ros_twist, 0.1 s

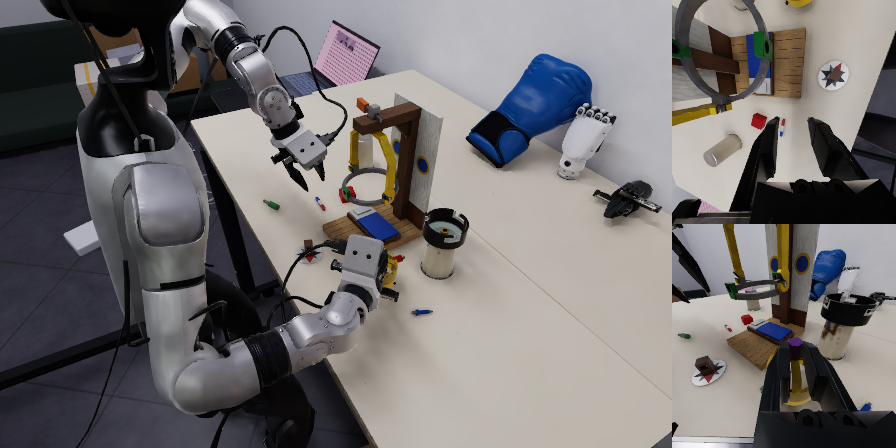R 291 -136 86, 77 64 -9, 64 -77 1, 15. L 266 56 124, 32 -21 -93, -95 -9 -30, 32. Camera -11 -546 585, 36 67 -65, 88 -48 -1

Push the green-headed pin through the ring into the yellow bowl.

right_twist: {linear: {x: 0.000, y: 0.000, z: 0.000}, angular: {x: 0.00, y: 0.00, z: 0.00}}
right_gripper: {position: 0.000}
left_twist: {linear: {x: -0.044, y: 0.120, z: -0.076}, angular: {x: 0.20, y: 0.38, z: 0.28}}
left_gripper: {position: 0.033}
